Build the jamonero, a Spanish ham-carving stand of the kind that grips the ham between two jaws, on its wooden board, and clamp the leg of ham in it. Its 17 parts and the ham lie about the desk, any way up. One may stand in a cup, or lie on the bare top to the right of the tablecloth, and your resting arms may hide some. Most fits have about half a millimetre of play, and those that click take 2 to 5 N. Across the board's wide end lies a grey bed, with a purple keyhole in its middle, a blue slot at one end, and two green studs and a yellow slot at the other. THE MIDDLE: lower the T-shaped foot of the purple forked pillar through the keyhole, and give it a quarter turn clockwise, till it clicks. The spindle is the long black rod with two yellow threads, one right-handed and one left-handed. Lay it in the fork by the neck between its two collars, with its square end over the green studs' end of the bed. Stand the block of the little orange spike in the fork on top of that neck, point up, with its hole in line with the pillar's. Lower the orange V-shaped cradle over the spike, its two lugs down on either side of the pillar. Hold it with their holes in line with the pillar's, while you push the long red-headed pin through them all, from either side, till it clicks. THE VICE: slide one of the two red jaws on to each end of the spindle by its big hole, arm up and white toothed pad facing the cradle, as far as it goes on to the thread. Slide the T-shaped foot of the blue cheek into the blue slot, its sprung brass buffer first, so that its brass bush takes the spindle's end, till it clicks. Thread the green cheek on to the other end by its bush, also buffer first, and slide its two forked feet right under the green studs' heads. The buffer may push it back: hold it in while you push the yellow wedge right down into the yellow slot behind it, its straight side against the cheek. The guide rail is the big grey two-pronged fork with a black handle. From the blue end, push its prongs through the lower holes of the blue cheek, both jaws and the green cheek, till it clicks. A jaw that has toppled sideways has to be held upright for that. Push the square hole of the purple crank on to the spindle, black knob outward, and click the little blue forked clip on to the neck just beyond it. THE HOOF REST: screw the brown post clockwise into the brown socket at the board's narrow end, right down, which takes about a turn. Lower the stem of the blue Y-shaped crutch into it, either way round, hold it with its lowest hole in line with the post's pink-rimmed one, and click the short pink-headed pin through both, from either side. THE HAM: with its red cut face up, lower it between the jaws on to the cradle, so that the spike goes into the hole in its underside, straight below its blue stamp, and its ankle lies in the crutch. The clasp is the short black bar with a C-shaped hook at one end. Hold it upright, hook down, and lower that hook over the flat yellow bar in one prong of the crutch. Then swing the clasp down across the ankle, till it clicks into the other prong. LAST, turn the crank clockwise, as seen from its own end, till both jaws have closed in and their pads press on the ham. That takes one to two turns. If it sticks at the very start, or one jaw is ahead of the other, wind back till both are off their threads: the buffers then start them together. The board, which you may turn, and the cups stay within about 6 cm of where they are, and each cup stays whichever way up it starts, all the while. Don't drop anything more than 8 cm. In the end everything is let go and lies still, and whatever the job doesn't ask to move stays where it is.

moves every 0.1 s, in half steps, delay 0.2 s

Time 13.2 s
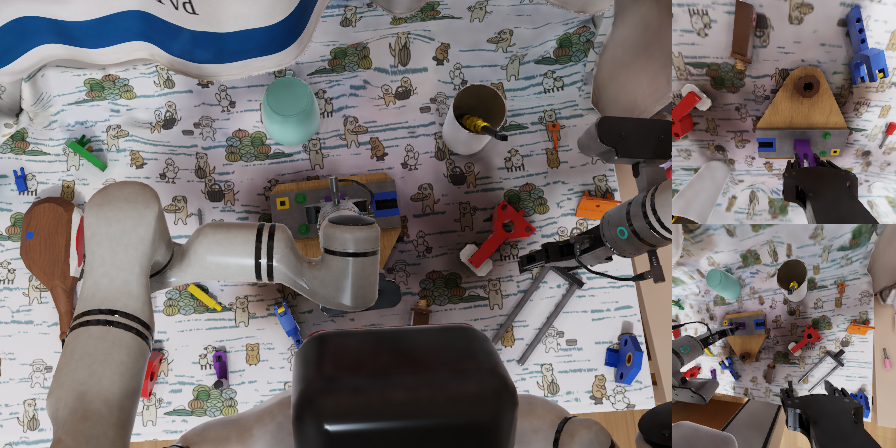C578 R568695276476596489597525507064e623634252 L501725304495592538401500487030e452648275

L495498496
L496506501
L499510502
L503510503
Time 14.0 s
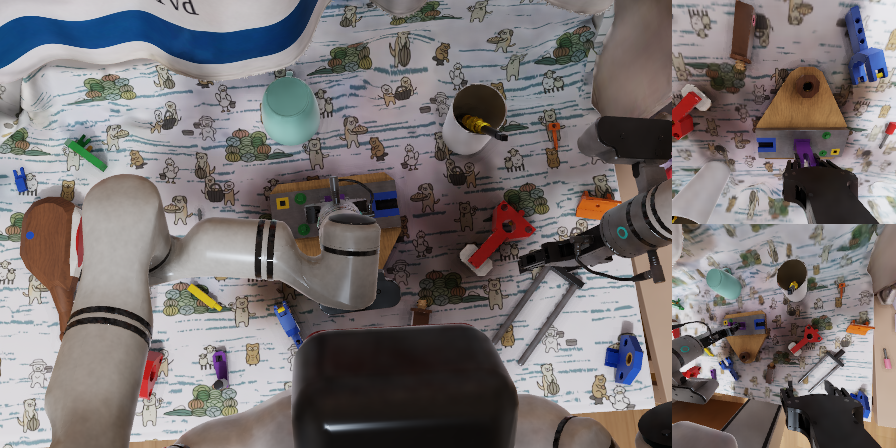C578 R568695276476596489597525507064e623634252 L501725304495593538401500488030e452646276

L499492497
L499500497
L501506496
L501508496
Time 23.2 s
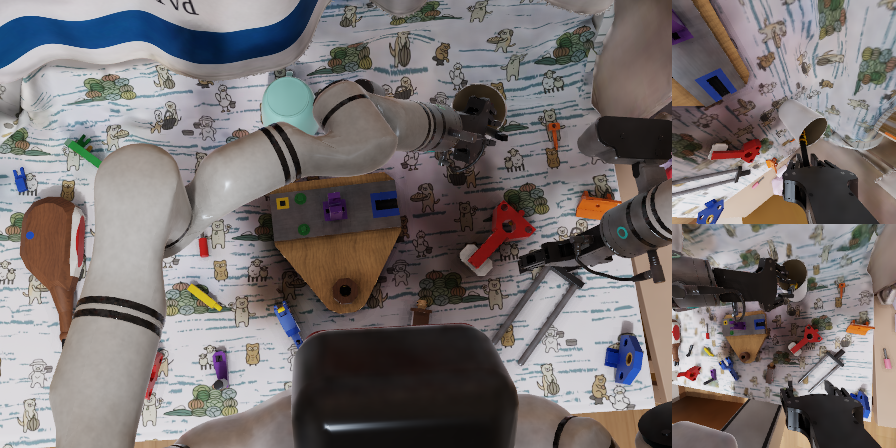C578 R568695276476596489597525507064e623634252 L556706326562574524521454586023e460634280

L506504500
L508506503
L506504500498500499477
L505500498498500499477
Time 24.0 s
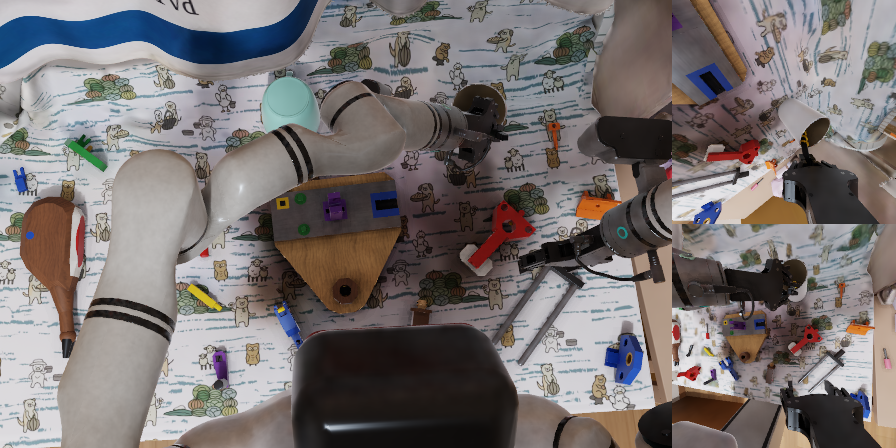C578 R568695276476596489597525507064e623634252 L558708326562574524521455587012e463635279

hold
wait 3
L499476497
L499454496
L501434498
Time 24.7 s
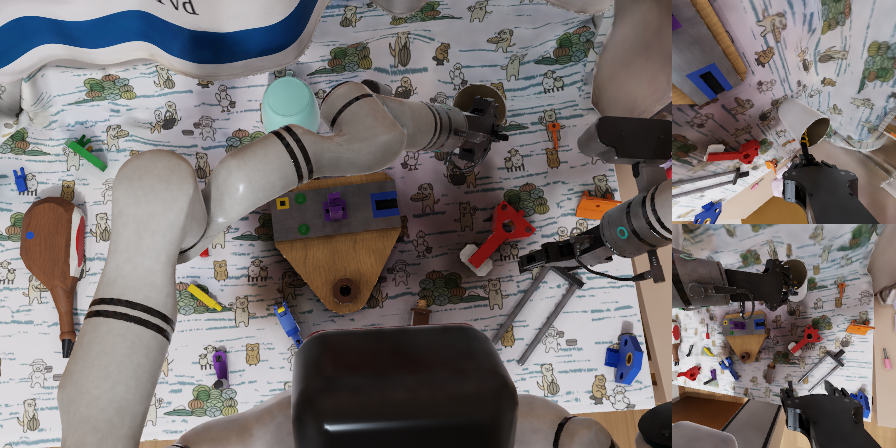C578 R568695276476596489597525507064e623634252 L558707326562575524521455587012e463634279

L499428497
L501422496
L501424498
L501424496
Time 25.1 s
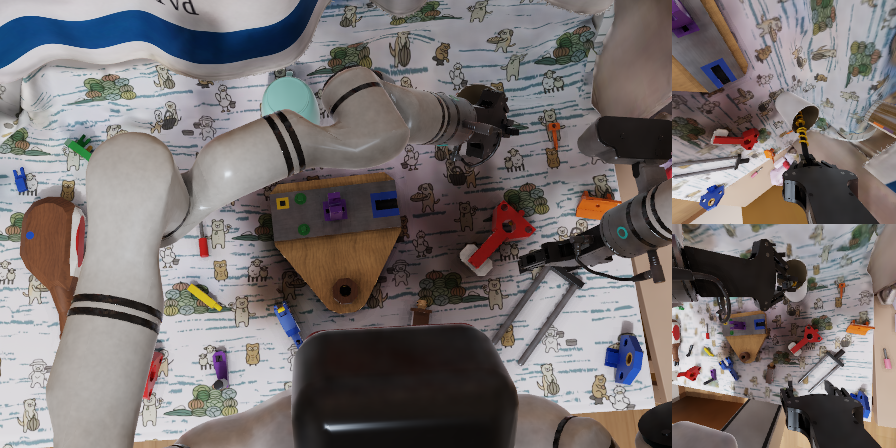C578 R568695276476596489597525507064e623634252 L559695324562575523521455587012e461627282

L500424494
L486442493511516506490
L471462492520532509490
L458486493523540513490e465508502
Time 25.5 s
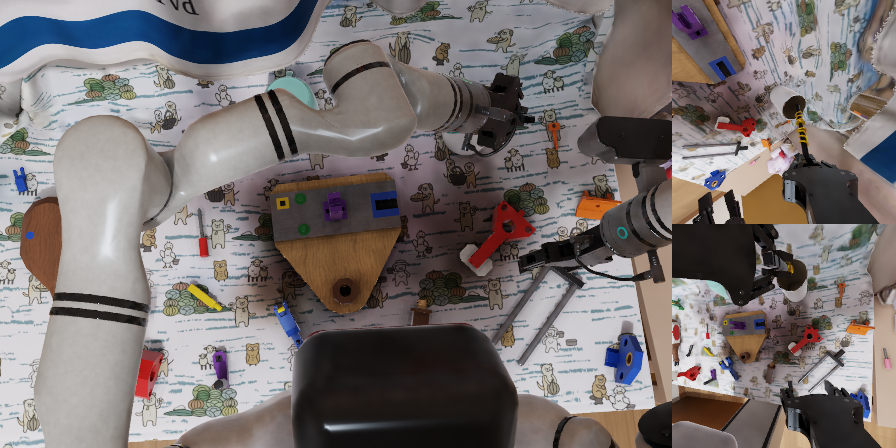C578 R568695276476596489597525507064e623634252 L559681322562575523524454586012e458619283

L452500491525546513490e464518500
L448514490528548512490
L449514488528548512490
L446516489528548510490
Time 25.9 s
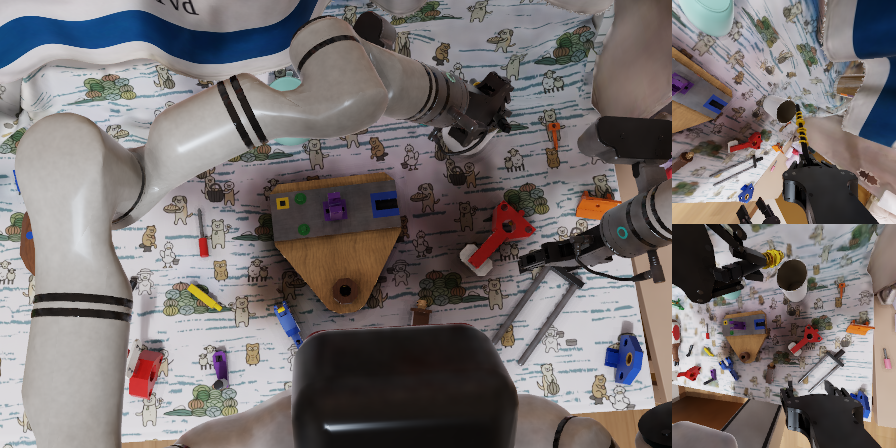C578 R568695276476596489597525507064e623634252 L551678320562577517553443563012e453619283

L445516487526548509490
L442522485525548507490
L442524485527550508490
L438528484527550508490
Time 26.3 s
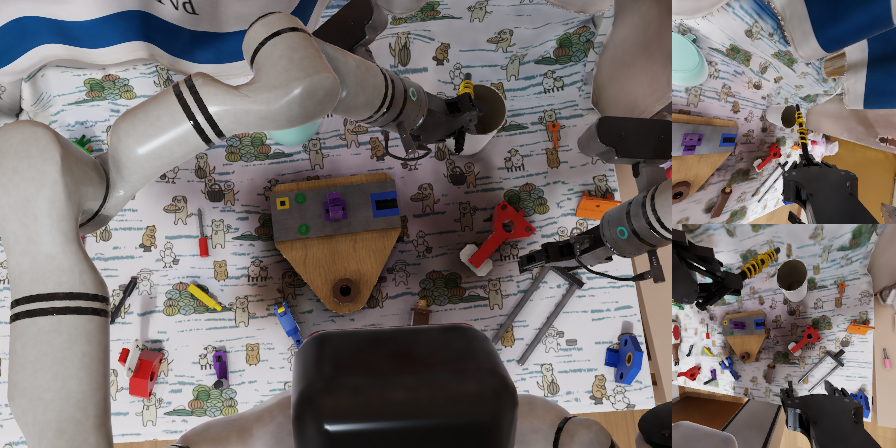C578 R568695276476596489597525507064e623634252 L540682317561578511575438525012e444622282

L438528482526550505490
L435532481525550502490e456538482
L431536479526550503490e457538478
L427540478526550503490
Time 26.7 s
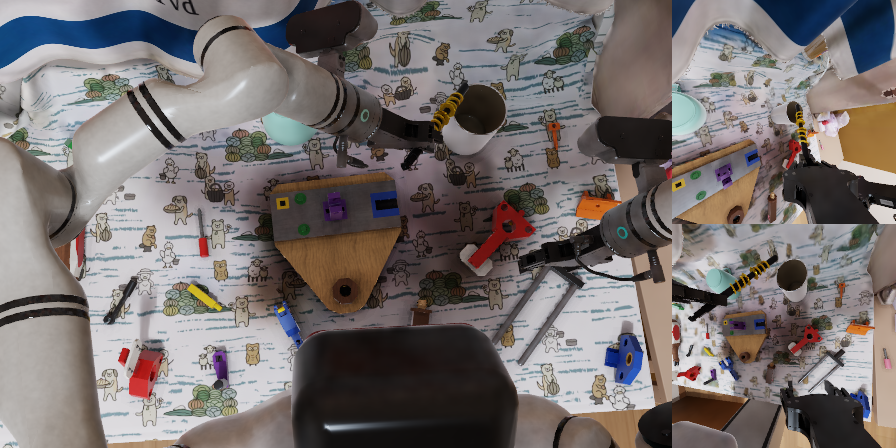C578 R568695276476596489597525507064e623634252 L528688313560580503579441481012e436626280

L423540479525550502490
L418542479523548500490
L414546478524548498490
L407548475524550498490
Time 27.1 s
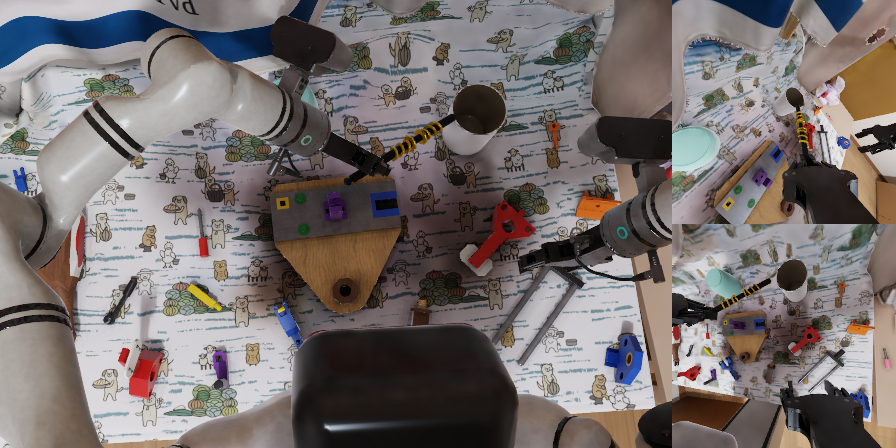C578 R568695276476596489597525507064e623634252 L516694309559581497566450444012e428632276

L403550474524550498490
L410546474520544497490e467532463
L415544476518538496490e474530465
L445546482511524498490
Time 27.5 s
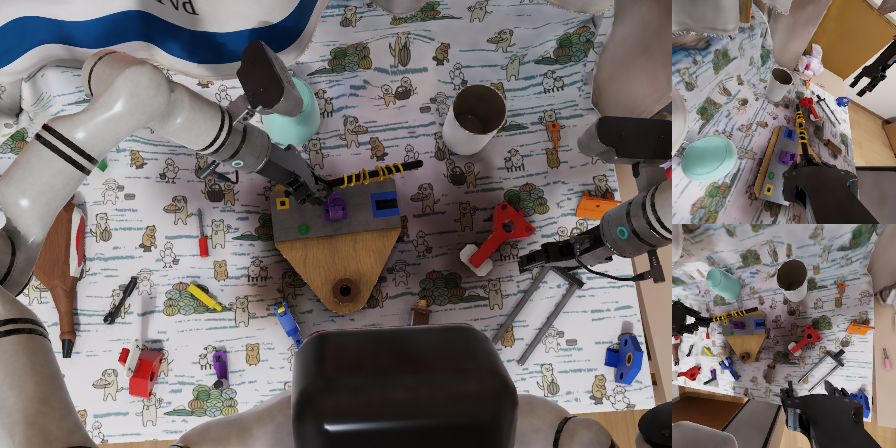C578 R568695276476596489597525507064e623634252 L495705304558581490533465412012e419638269

L467548490504512499490
L489526496
L497510497
L503500499
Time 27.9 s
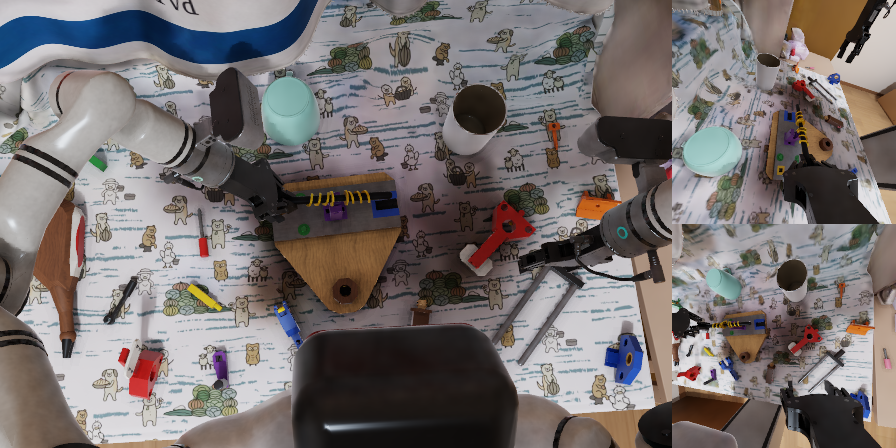C578 R568695276476596489597525507064e623634252 L485714301557581487517472406012e417643265

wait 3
L502504501
L501510503497498501490
L499512502
L500508500
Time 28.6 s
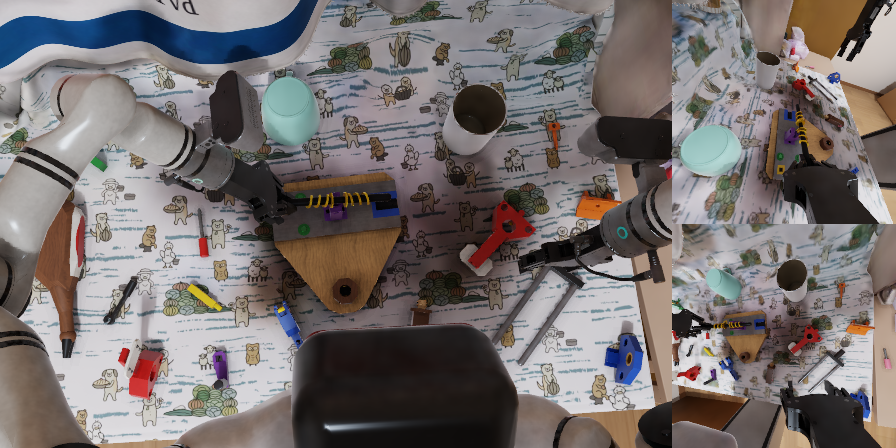C578 R568695276476596489597525507064e623634252 L485715301557581486518472406012e417643264

L498508499
L496508501
L494506500
L494506500501500496490
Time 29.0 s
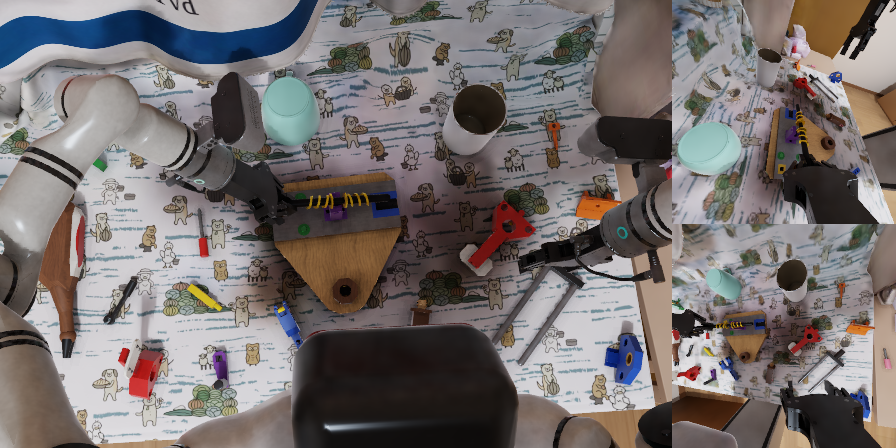C578 R568695276476596489597525507064e623634252 L485717301557581486518471406012e418644264

L496510501501500490490
L498510499500498489490
L500510500500498489490
L499510502500500487490
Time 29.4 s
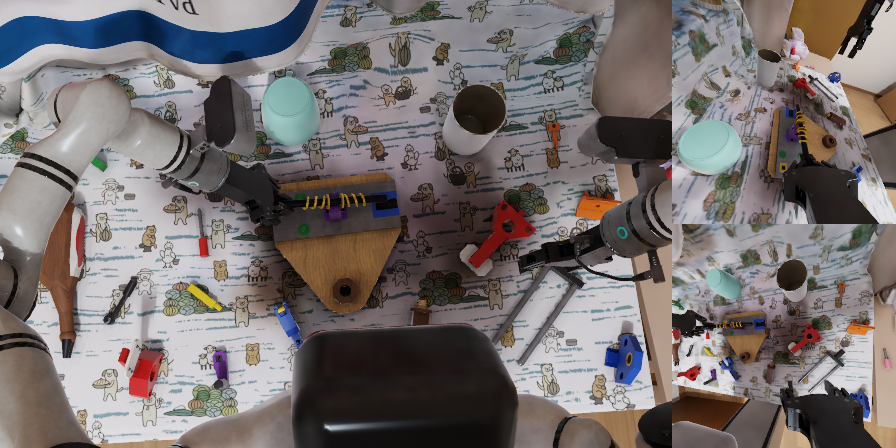C578 R568695276476596489597525507064e623634252 L484718301560579487517472406012e417645263

L498510499500498489490
L499510496499498491490
L501510496501500492490
L501510496501500492490
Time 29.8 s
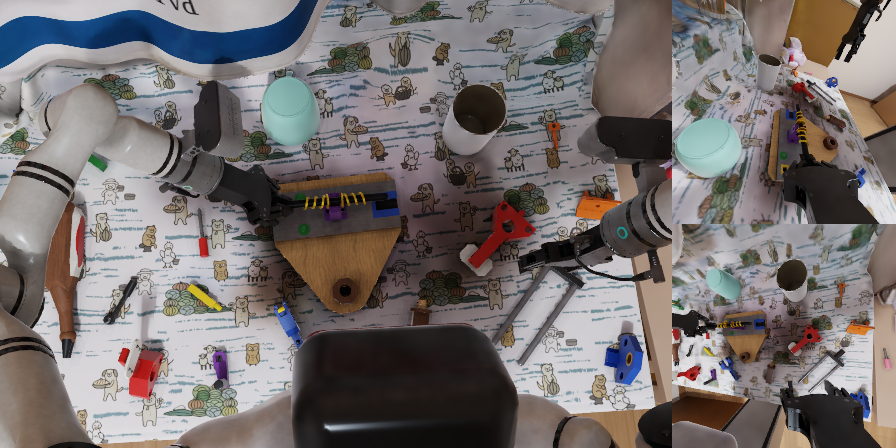C578 R568695276476596489597525507064e623634252 L484720301565575487515471405012e418648262

L501512496499500491490
L501512498499500491490
L503512499500500494490
L503510499
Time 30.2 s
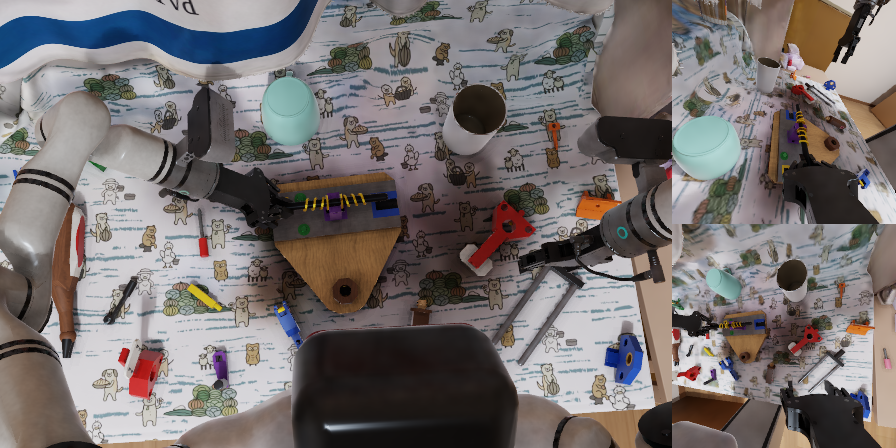C578 R568695276476596489597525507064e623634252 L484723301570570488513471405012e419650261

L503510499
L502510501
L502510501
L500512500
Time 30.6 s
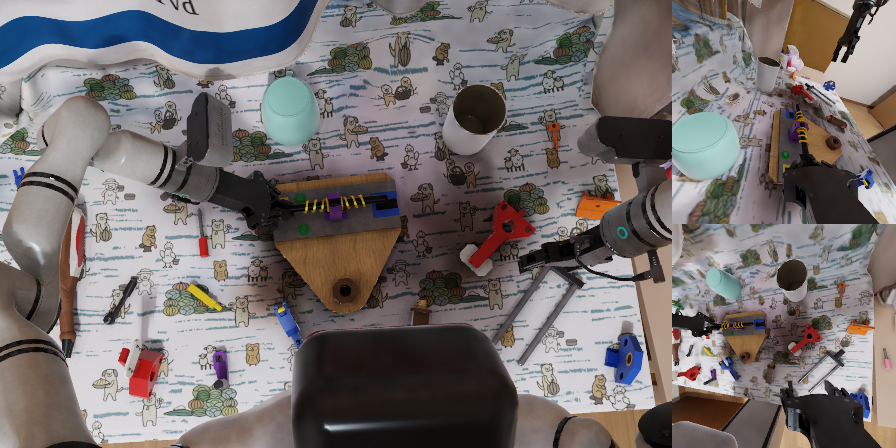C578 R568695276476596489597525507064e623634252 L484725301571569488512471405012e421652261

L500514500
L500508500
hold
hold
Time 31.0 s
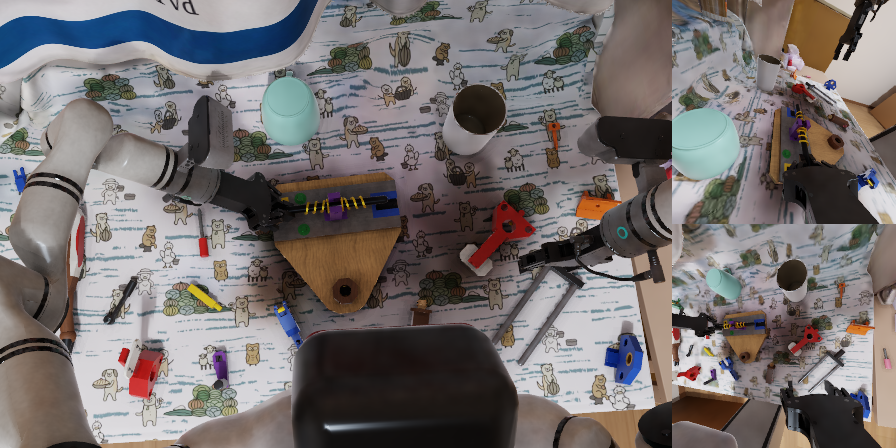C578 R568695276476596489597525507064e623634252 L484727301572569488512471405012e422652262

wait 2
L500500500500500500514
L500500500500500500508
L502498501500500500506
hold
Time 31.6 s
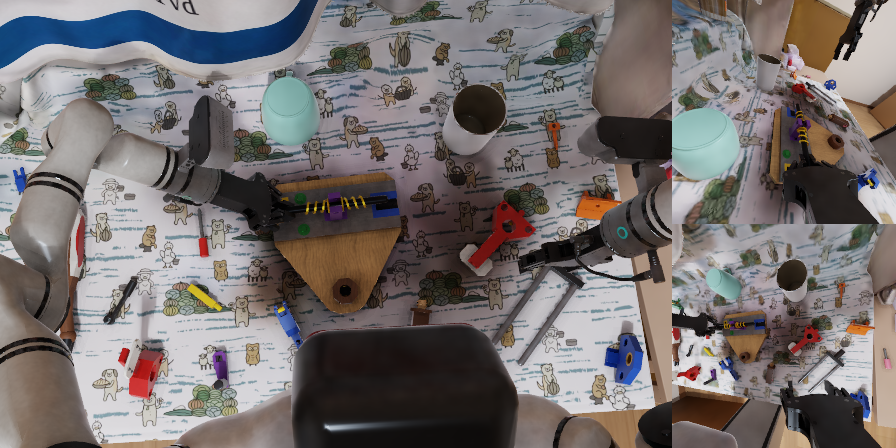C578 R568695276476596489597525507064e623634252 L484727301572569488512471405012e422652262

hold
hold
hold
R503502533519500513460 L486482503
R507506568539498527460 L468468506
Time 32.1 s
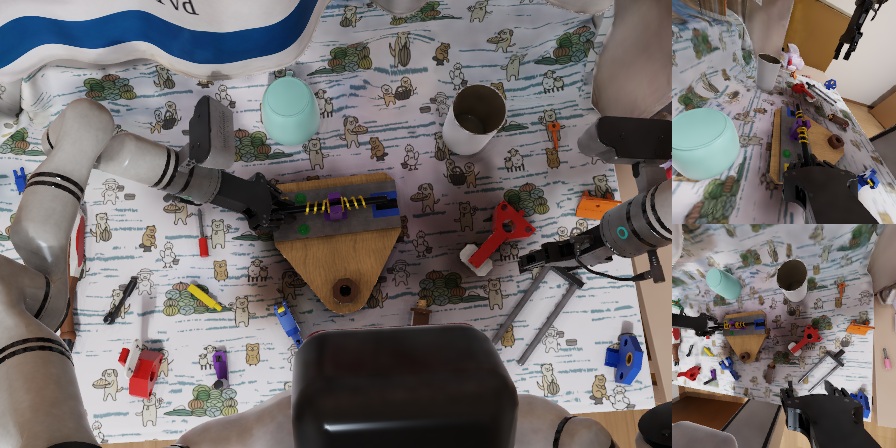C578 R568695276476596489597525507064e623634252 L484727301571569488512471405019e422652262

R515512578544502533466 L441452494505494498500
R513514575543506535485 L423442479510490495500
R513518575543510535494 L400450453511484493500
R513520577543510535500 L396456435513480492500
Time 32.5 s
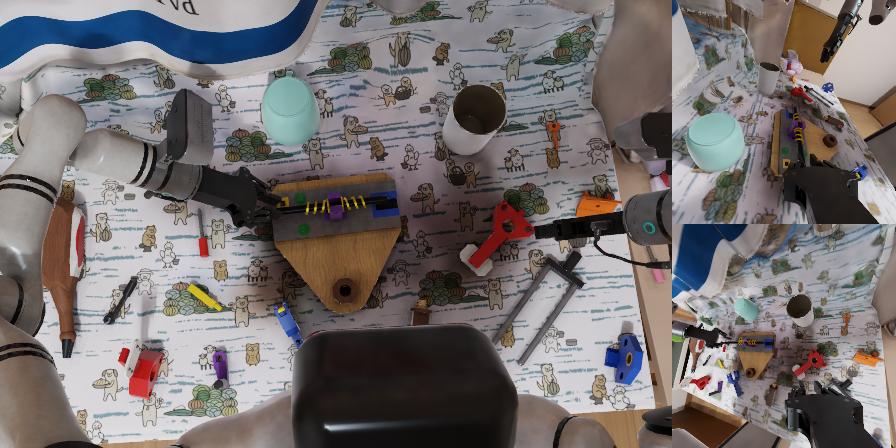C578 R570696288462592509591536518024e625640239 L479721302572568490512473405019e417650260

R515524578545514535500 L406454424516476491500
R515526578545518535500 L418446422519472490500e458496326
R517536576544524531500 L451468448511482493500e486502391
R520542580543528528500 L480496474501494498500
